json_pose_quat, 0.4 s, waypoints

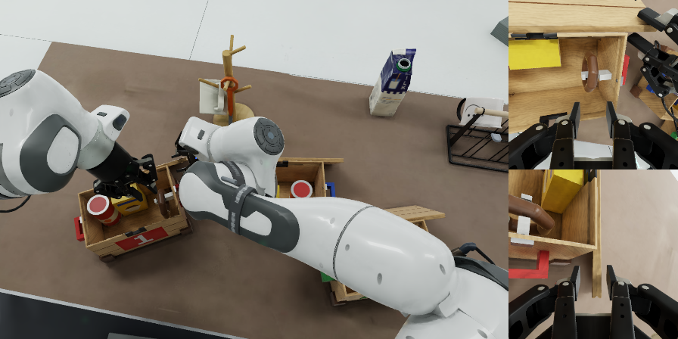R 516 265 106, 11 66 -74, 73 44 51, 34. L 402 296 168, -3 -30 -95, 51 -82 25, 35. Camera 147 0 880, 44 9 -89, 19 -98 -1
{"right": {"position": [0.516, 0.265, 0.106], "rotation": [0.096, -0.396, -0.844, -0.349], "gripper": 0.034}, "left": {"position": [0.402, 0.296, 0.168], "rotation": [0.145, 0.953, 0.261, -0.054], "gripper": 0.035}}

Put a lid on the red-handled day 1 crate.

{"right": {"position": [0.520, 0.271, 0.102], "rotation": [0.092, -0.400, -0.844, -0.345]}, "left": {"position": [0.402, 0.295, 0.168], "rotation": [0.145, 0.953, 0.260, -0.054], "gripper": 0.034}}
